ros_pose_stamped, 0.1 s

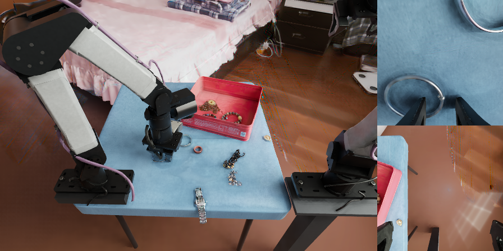R 280 -357 323, 47 0 -88, 0 -100 0, 90. L 110 138 13, 0 0 -100, -25 -97 0, 26. Camera -322 33 562, 72 5 -69, 4 -100 -3
right_pose: {position: {x: 0.2804, y: -0.3568, z: 0.3227}, orientation: {x: -0.970, y: -0.001, z: -0.245, w: 0.002}}
right_gripper: {position: 0.0896}
left_pose: {position: {x: 0.1103, y: 0.1378, z: 0.0131}, orientation: {x: -0.992, y: 0.125, z: 0.002, w: 0.002}}
left_gripper: {position: 0.0261}

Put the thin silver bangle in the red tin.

right_pose: {position: {x: 0.2804, y: -0.3568, z: 0.3228}, orientation: {x: -0.970, y: -0.001, z: -0.245, w: 0.002}}
left_pose: {position: {x: 0.1116, y: 0.1398, z: 0.0082}, orientation: {x: -0.992, y: 0.126, z: 0.003, w: 0.006}}
left_gripper: {position: 0.0111}
